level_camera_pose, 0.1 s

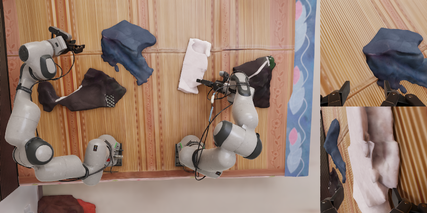R 311 1549 -27, -81 55 22, 52 83 -17, 86. L -409 1381 186, 44 86 24, 84 -31 -44, 64. Camera 1603, 4 99 -12, 100 -4 0
R578887243419555522552583483086 L398845297544586524584469456064

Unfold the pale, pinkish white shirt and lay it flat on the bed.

R578887244420556522553583484086
